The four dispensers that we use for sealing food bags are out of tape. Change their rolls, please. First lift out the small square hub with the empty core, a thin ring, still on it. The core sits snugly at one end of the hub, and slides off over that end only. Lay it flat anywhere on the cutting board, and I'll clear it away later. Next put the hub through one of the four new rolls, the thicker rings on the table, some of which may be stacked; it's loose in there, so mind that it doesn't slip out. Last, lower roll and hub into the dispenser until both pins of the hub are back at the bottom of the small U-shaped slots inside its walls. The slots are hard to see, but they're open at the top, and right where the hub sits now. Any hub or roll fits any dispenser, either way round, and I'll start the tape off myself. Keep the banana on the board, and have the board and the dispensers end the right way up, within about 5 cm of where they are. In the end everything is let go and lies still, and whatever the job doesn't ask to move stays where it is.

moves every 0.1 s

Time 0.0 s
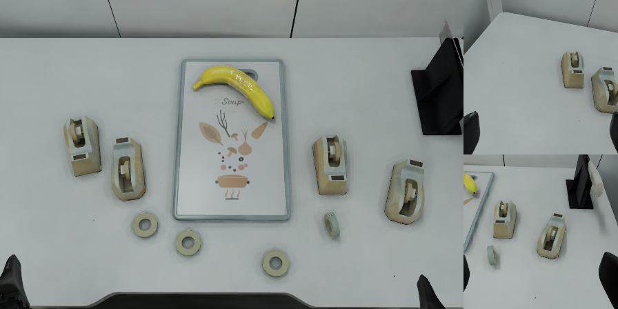C566 R578656276496548587600496507100 L416659278482552583597494525100

R501503505497501500460
R502507510493502501460
R504516523485503502460
R506523534479506503460
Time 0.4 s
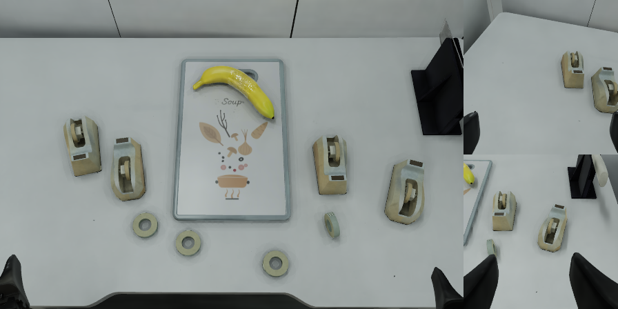C566 R578660280496558581600499506045 L416659278482552583597494525100

R508531543473508504464
R509535548470509504481
R508538550470509505495
R508537552471510504500
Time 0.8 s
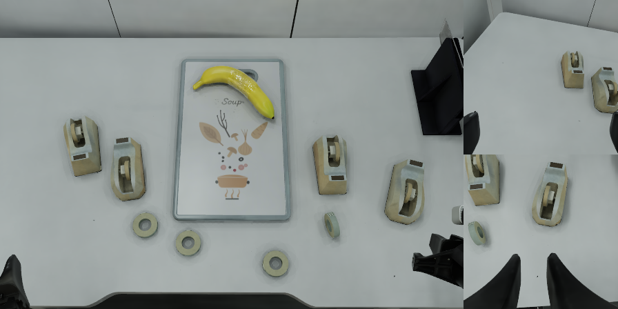C566 R580673294498584555600505496019 L416659278482552583597494525100

R508537554473510503500
R509540554473510502500
R508543554473510502500
R508545553473510502500
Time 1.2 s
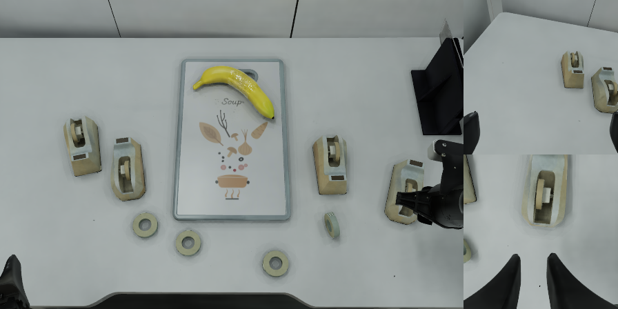C566 R582686308499596526599505485019 L416659278482552583597494525100

R508540544478509502500
R507534534481508501500
R506523521486506500500
R505515512490505500500
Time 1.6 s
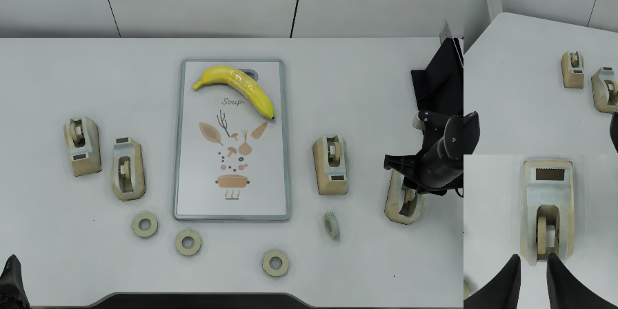C566 R583699322498600504597503476019 L416659278482552583597494525100

R504507504495503500500
R504503501497502500500
R504501500
R504500500
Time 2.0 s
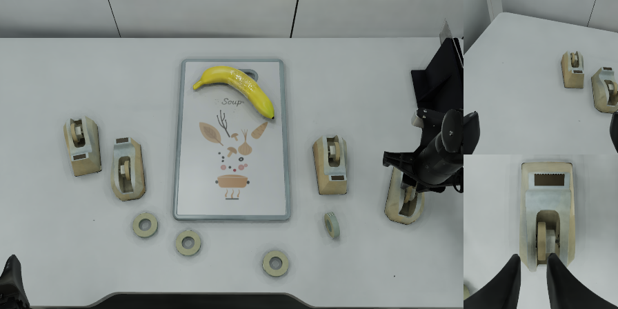C566 R584700323498600502597502475019 L416659278482552583597494525100

R503500500
R503500499
R503501499
hold
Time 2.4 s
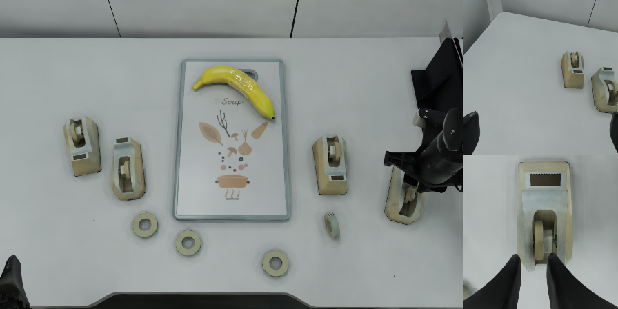C566 R584700322498600501596502474019 L416659278482552583597494525100

hold
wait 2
R501506500
R503513500501501499500
R502518500
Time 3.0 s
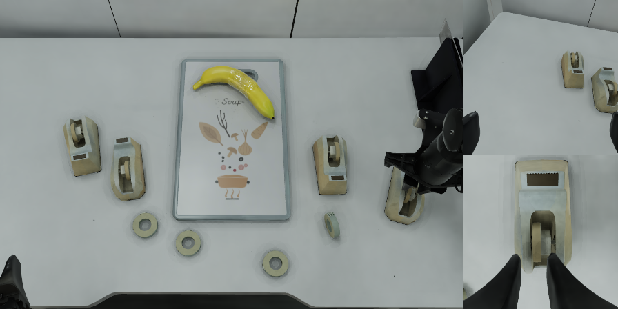C566 R585702322498600500596502473019 L416659278482552583597494525100

R502520500
R501515499
R501509499
R501505499
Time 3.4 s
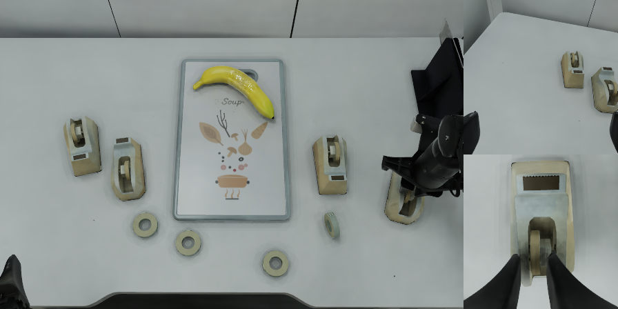C566 R585705322498600500596502472019 L416659278482552583597494525100

R501503499
R501503498
R500502499
R500502499500500500481
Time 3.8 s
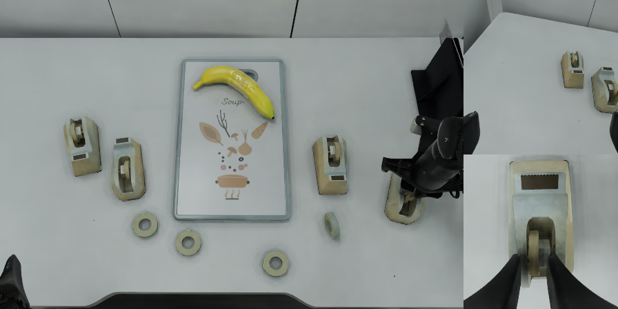C566 R585706322499600501596501472013 L416659278482552583597494525100

R500501500500500500481
R500500500500500500494
R500500500500500500495
R500500499500500500495
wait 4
R500493499 L504499506501503501460
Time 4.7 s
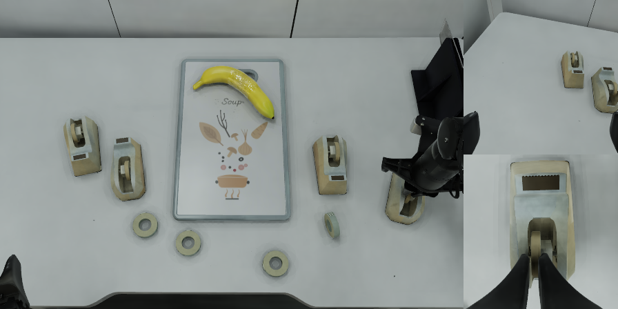C566 R585706322499600501596502472006 L416659278482552583597494525093

R500486499 L507499513502506502460
R500473499 L518498529504513505460
R500462500 L527498544505519508471
R490456506500506504495 L538497557508526510484
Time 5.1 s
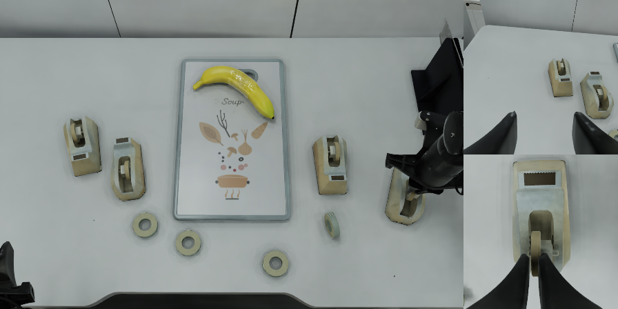C566 R585699322499600501596501472006 L421658288490548587599499511039

R480456511500512508495 L543496563510528511495
R462460520500523515495 L547496564512529512500
R447463527500532521495 L549496563513528513500
R437467533498537525495 L553497561514526514500
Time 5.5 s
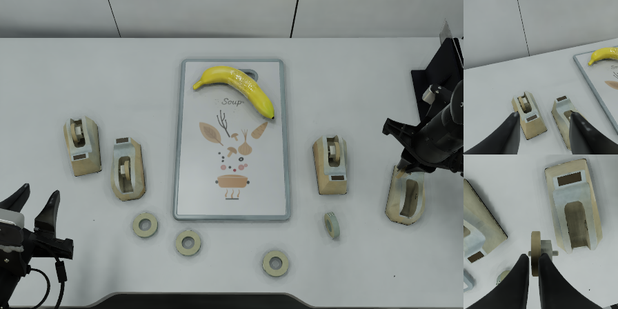C566 R575688329485599504584515448006 L436658308513539591597514480037

R434471535496539527494 L556498560515524515500
R434473537494539528494 L559497553516521514500
R454480525496526520494 L544498539513513512500
R454479526495525521494 L545496541515510513500
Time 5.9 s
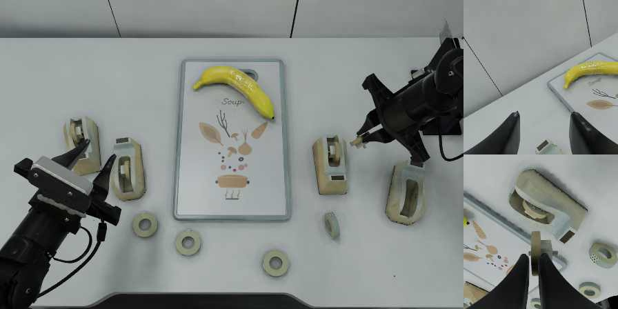C566 R558682339464593510551528419006 L453660324529531591586533461037

R448476531493527523494 L554499546516508515500
R439471540491533528494 L567499550519509517500
R434467541489535530494 L572500548521507518500
R433465542488535532494 L573501546523505517500
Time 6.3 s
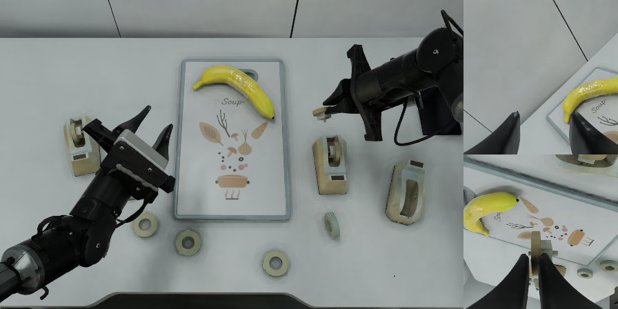C566 R540676350445582517511527404006 L476662339535520591572556460037

R432464538487533531494 L572502541523503516500
R431464534486531531494 L571503538523501516500
R439469523487524527494 L559503530519500513500
R448473515488519523494 L547503523516499511500
